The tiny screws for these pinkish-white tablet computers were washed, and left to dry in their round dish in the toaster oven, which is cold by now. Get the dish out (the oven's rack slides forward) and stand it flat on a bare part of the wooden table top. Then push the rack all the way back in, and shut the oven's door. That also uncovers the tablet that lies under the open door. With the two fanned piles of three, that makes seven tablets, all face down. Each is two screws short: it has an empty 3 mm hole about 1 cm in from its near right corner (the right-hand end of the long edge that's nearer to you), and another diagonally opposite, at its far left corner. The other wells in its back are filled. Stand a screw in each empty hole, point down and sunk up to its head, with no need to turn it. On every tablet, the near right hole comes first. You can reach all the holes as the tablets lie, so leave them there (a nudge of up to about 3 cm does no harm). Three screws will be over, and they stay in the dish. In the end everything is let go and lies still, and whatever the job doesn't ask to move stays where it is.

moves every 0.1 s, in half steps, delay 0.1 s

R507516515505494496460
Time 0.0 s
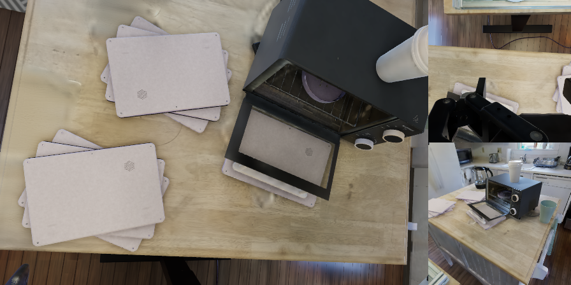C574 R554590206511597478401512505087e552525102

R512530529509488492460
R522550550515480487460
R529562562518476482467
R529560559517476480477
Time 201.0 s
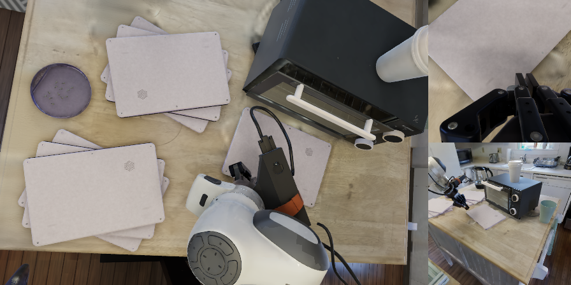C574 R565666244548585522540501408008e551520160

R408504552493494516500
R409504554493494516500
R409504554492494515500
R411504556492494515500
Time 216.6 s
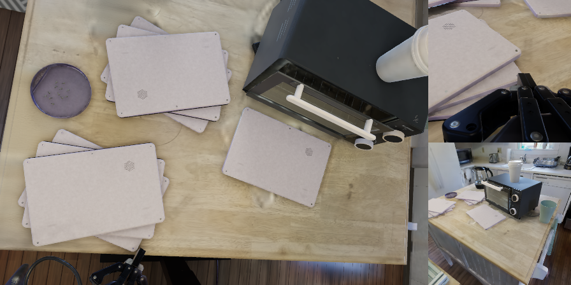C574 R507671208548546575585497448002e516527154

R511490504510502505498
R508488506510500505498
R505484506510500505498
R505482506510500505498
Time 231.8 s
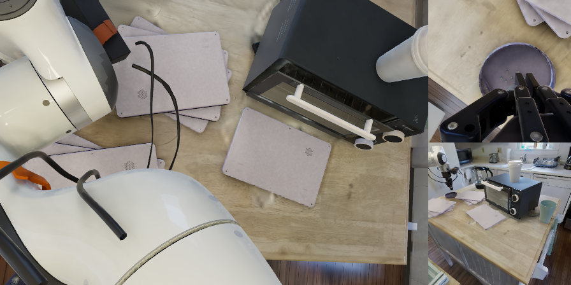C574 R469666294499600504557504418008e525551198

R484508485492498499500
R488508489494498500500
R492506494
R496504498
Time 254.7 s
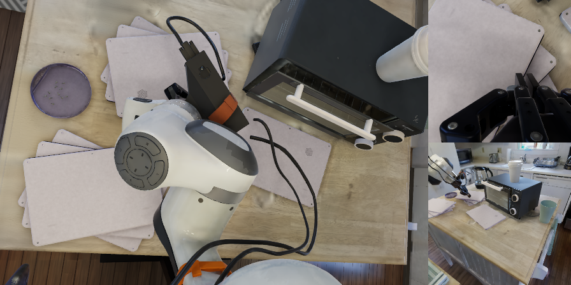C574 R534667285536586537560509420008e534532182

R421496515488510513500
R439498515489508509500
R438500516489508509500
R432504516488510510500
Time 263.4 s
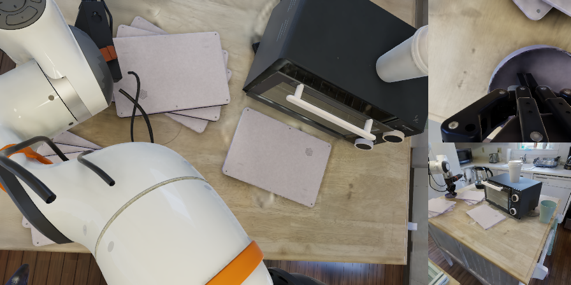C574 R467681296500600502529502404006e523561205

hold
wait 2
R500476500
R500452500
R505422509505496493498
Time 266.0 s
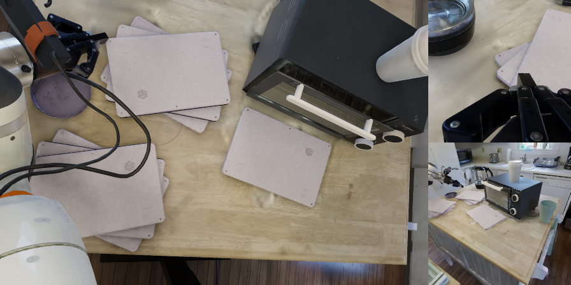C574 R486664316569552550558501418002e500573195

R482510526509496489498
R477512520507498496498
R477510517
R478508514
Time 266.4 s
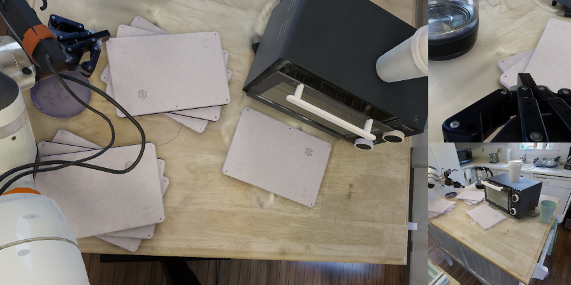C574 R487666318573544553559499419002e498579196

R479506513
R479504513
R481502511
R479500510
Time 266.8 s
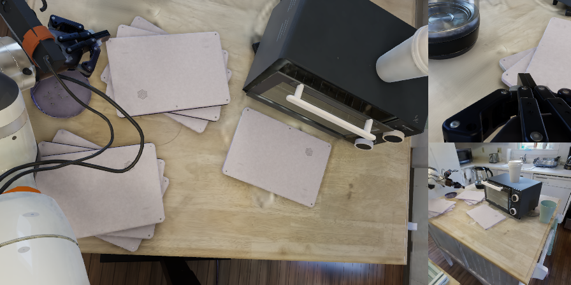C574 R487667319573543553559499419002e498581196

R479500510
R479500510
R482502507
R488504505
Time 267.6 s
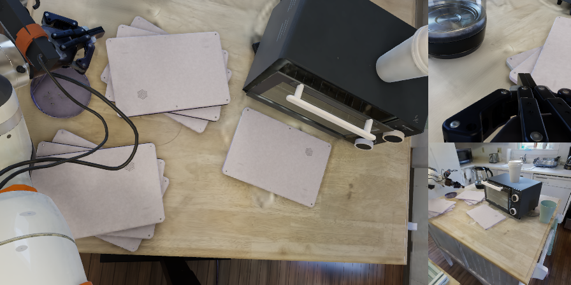C574 R484667320572542554560501420002e497584196

hold
R503500497
hold
hold
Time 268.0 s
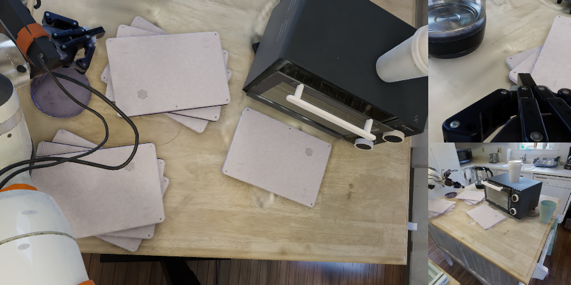C574 R485667321572543554559501420002e498584197

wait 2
R518502511
R535504525
R547510536
R549516542
R538520541
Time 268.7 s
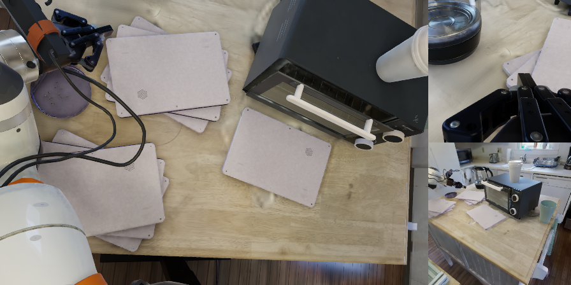C574 R490667323574543552557501418002e499584198

R525524539500494500498
R514524535500492500498
R506522532502492499498
R499516527502492499498
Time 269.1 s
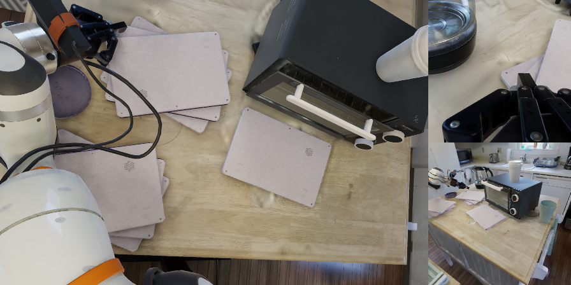C574 R495670326574545551556500417002e502585201

R495514522502492499498
R493514522502492499498
R493514519502492499498
R493516519502492499498
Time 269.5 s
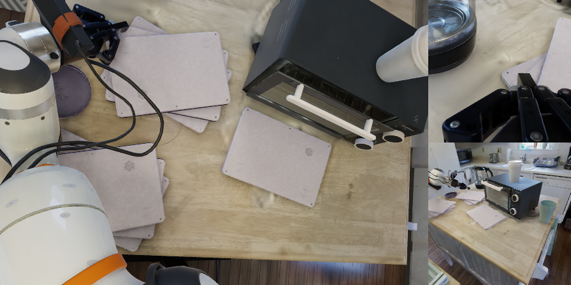C574 R496671327574545551556500417002e502586201

R493514519502492499498
R493512519502492499498
R493510519502492499498
R494508518502492499498
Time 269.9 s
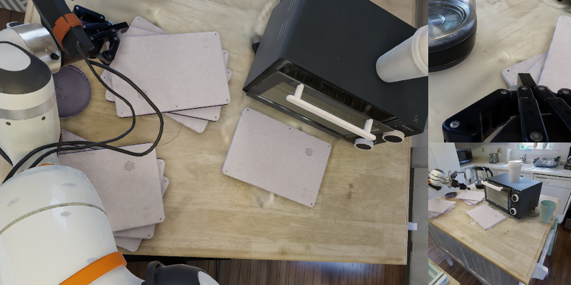C574 R496672327574544551557500418002e502588201

R493508516502492499498
R495506515502492499498
R496504511
R498500507
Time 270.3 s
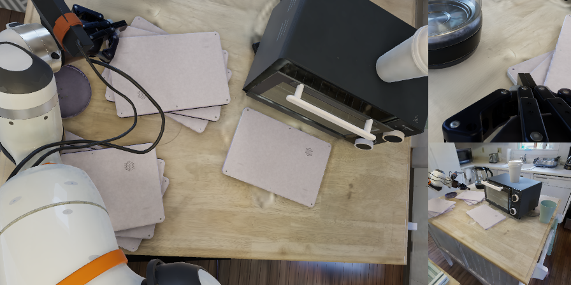C574 R495673328572544553559501419002e502588202

R500498503
hold
hold
R500500497
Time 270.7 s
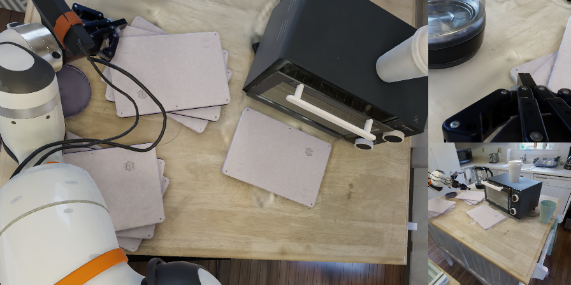C574 R495674329572544554560500420002e502589202

hold
hold
hold
hold
hold
R502502499
R503502497
R502502499
hold
R502502499
hold
hold
hold
R502502499
hold
hold
R502502499
R500502500
hold
R500502500
hold
R500502500
R499502498
R499502498
R499502498
R499502498
R497502500
hold
hold
hold
hold
R498502501
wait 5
R498504501
R498504501
hold
hold
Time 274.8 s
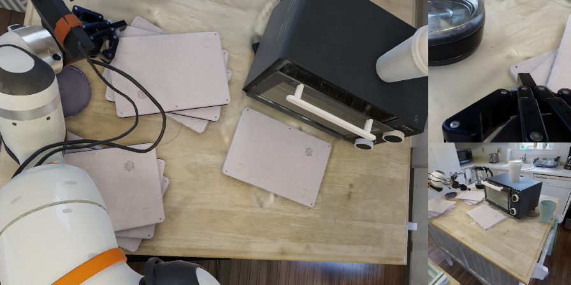C574 R495675329572544554560501420002e502590202

hold
hold
R500500500500502500514
R500500500500502500512
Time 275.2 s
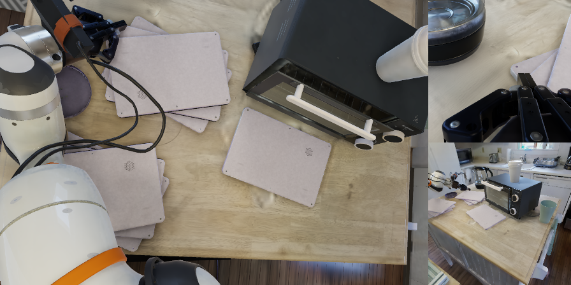C574 R495675329572544554560501420003e502590202

R500500500500502500510
hold
R505496496
R505494496
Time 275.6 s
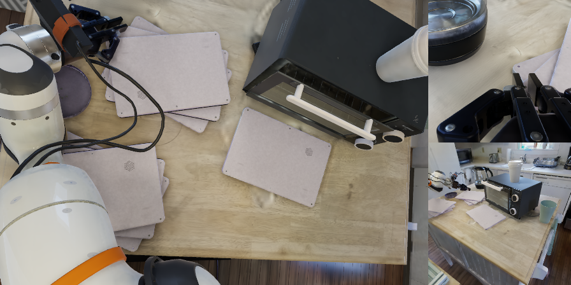C574 R494675329572543555560501420014e502591202

R498482491492502507500
R491470487488502513500
R480462477480502525500
R473454468470500533500
R467454462464498541500
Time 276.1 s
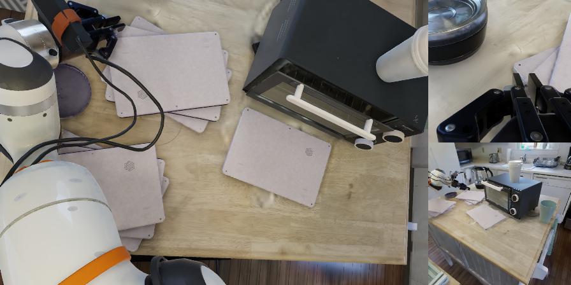C574 R493673329569550552559502419014e504588203

R468456456461496544500
R479468460470496533500
R490480464480494520500
R495494467488494508500
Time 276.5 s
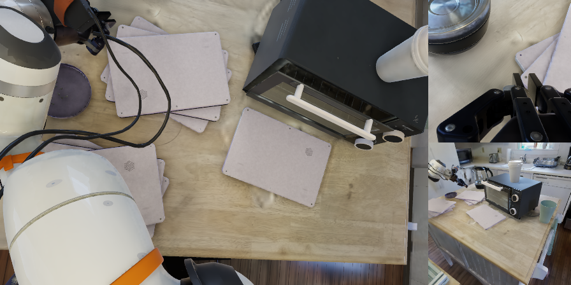C574 R488667328559568543557503418014e509578204

R497506469491494502500
R497506471493494501500
R498502476493494501500
R503498476494496500500
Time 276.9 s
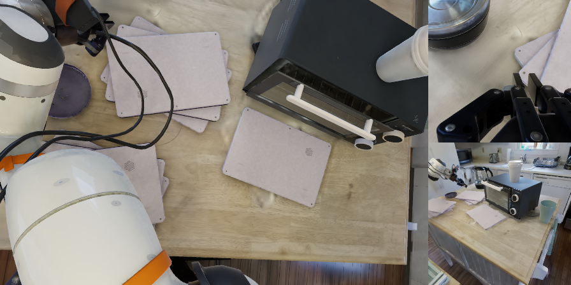C574 R487667326556571543559503419014e510575204

R507502478494498500500
R512508480
R511514485
R509514492
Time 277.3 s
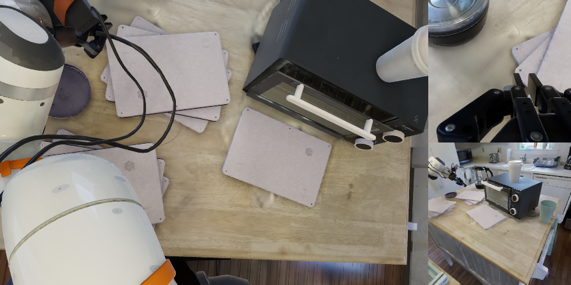C574 R487665324555572542560502420014e510572202

R504510499
R501504504
R501500507
R498498507
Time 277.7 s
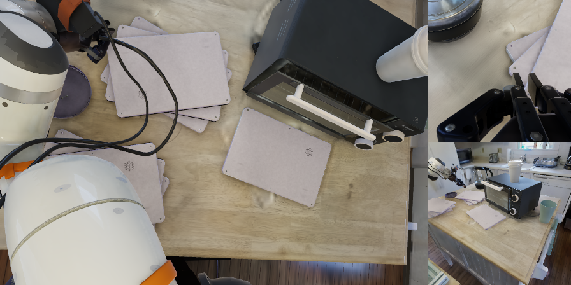C574 R488667323555572541560500420014e510571202

R498498507
R497500505
R497500505
R497500505
R497500505
R498500504
R498502504
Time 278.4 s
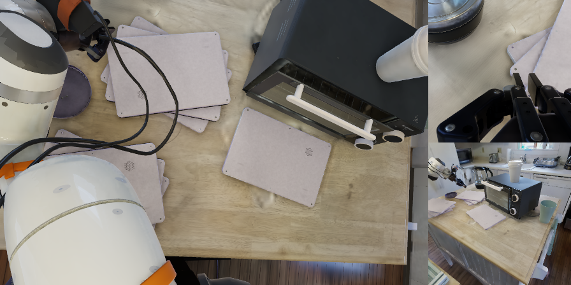C574 R488666323555572542560500420014e510571202

R500504503
R500504503
R501504502
hold
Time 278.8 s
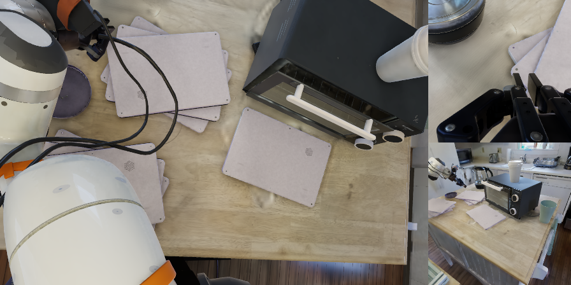C574 R488666323555572542560501420014e510571202

hold
hold
hold
hold
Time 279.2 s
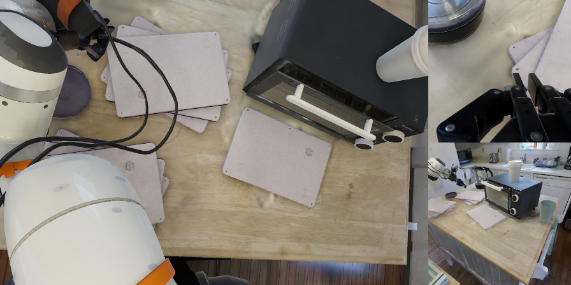C574 R488667324555572542560501420014e510572202

hold
R492492488498504507494
R486486478495506515494
R471486459491512526500
R460484444487514537500
R456486433484518543500
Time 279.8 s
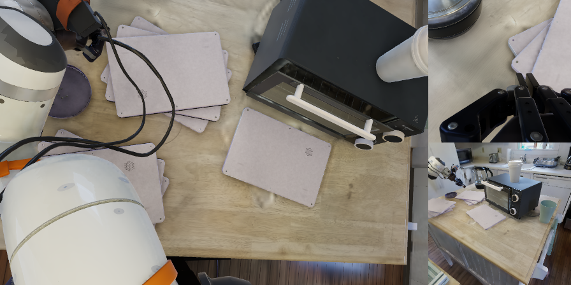C574 R485667322552577538556503418008e511571202

R456488424482518544500
R457490419481518545500
R457492416481520545500
R457492413480520544500
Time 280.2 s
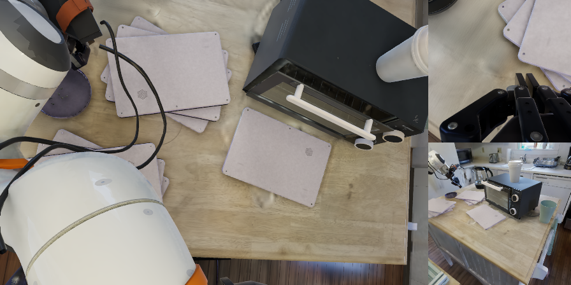C574 R477666314537589526546507412008e515565202

R457492413480520544500
R460492416481520540500
R465490422482518534500
R471490430485514529500
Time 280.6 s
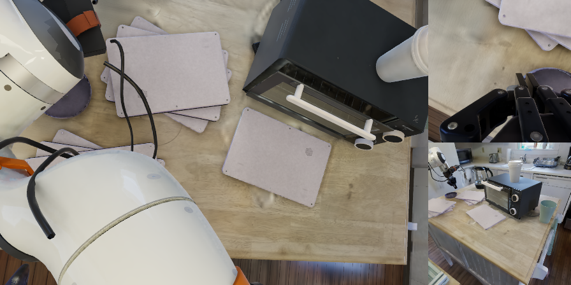C574 R471667306521597515536507407008e519561202

R476494439488512523500
R480496446490510519500
R485498452492508515500
R486498456492506512500
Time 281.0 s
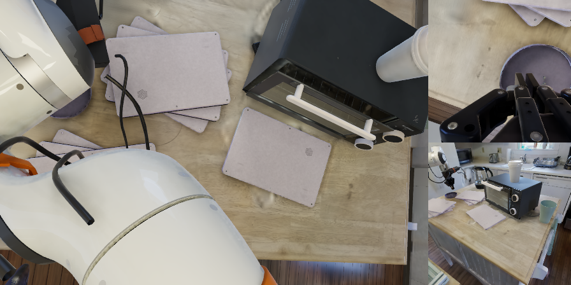C574 R467667300509599506527503404008e523558202

R489496459493504511500
R489496462495504510500
R489496462496504511500
R493494467497502508500
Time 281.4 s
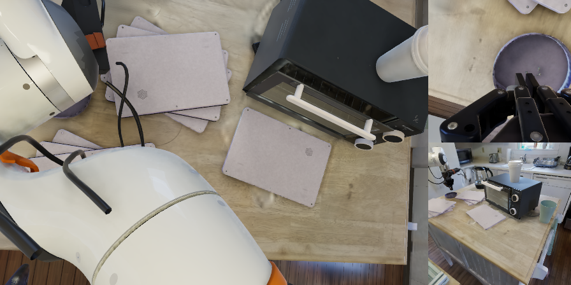C574 R465668297503600502524501403008e524558203

R498490470
R501488473
R500488476
R500488476
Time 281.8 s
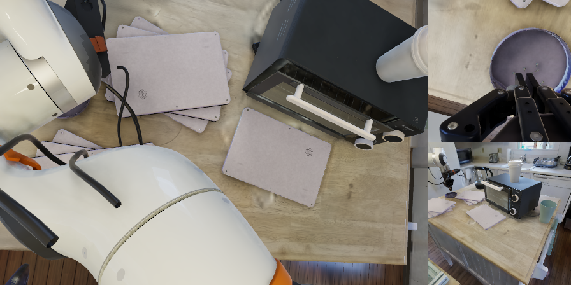C574 R464669296500600500522500402008e525558203

R500488476
R503490476
R507496478
R507504484
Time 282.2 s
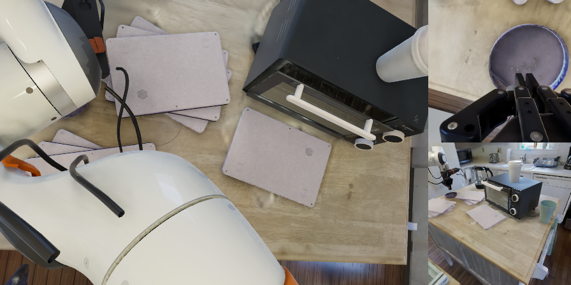C574 R463666294499600501523501403008e526555202

R507510489
R503510497
R500508503
R498504504
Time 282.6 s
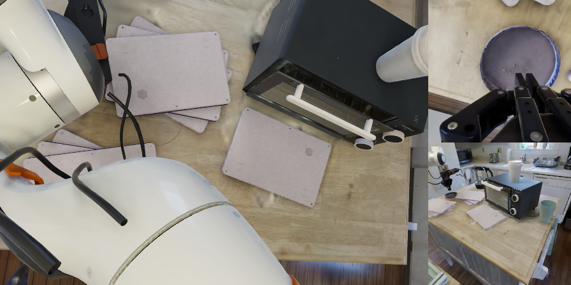C574 R464667292500600500523500403008e527554201

R498500507
R498500507
R497500505
R497500505
R497500505
R498502507
R498502507
R498502507
R498502504
R500504503
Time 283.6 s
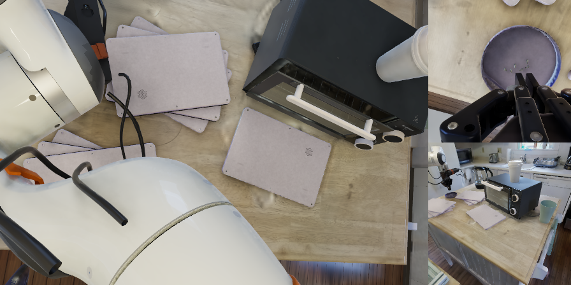C574 R464667292499600500523500403008e527554201

R500504503
R500504500
hold
hold
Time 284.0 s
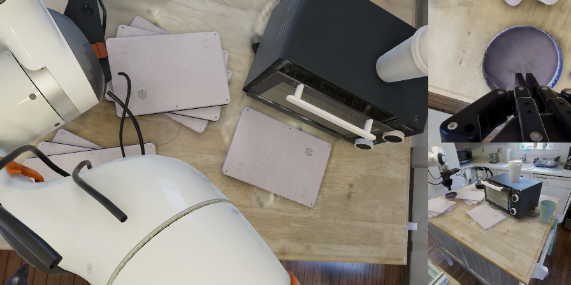C574 R464667293499600500523500403008e526554202

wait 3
R507522499
R510540499502502499500
R514552501
R514554504
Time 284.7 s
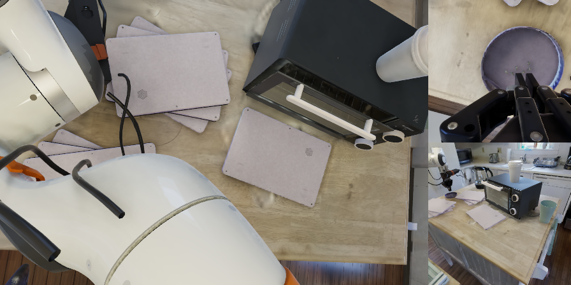C574 R464669292500600500523500403008e526555202

R512544505
R510536505
R507526505
R505522503
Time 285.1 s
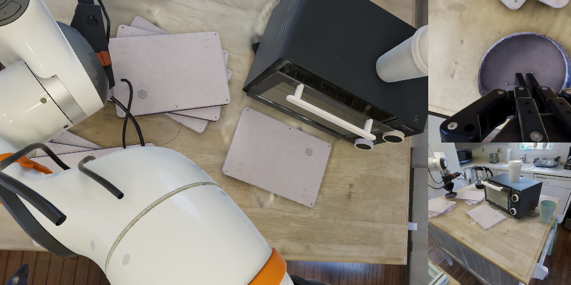C574 R465676292501600499522499403008e526558204

R505518503
R505516503
R507514505
R505512506
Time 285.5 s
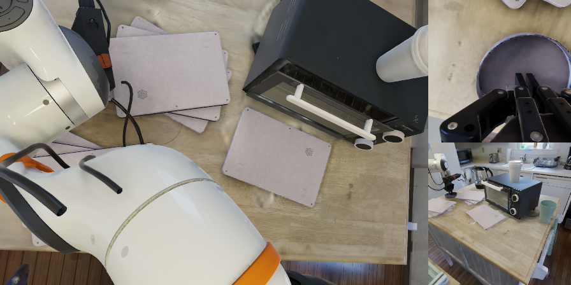C574 R465679292500600499522499403008e526559205

R505510506
R505508506
R505506506
R505506506
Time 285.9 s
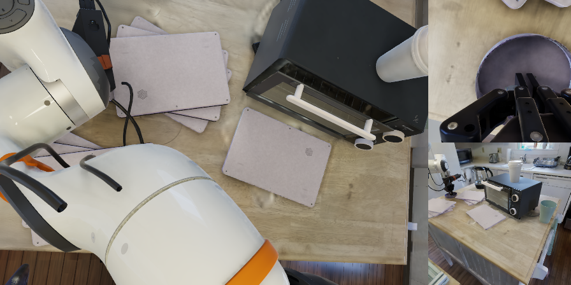C574 R465680292500600500522499403008e526560205

R505506503
R503506500
R502504496
R500502494
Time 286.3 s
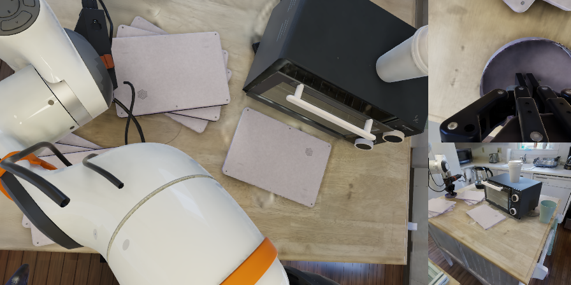C574 R466681294500600501522501402008e526560205

R500502494
R500500494
R500500494
R502500496
hold
R502500496
R502500496
R502502496
R502502496
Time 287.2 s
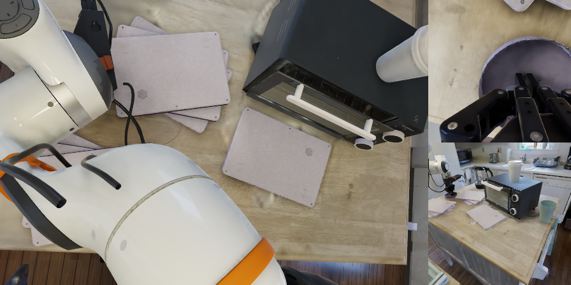C574 R465681293500600501522501403008e526560205

R502502496
R502502496
R502502496
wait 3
R502502499500500500492
R502502499500500500492
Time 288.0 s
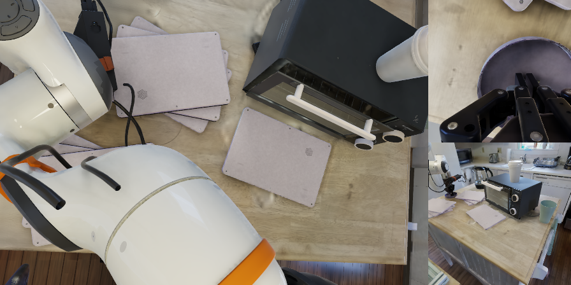C574 R466681293500600501522501403008e526560205

R502502499500500500494
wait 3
R501478502
R501454502
R520424496501500492498
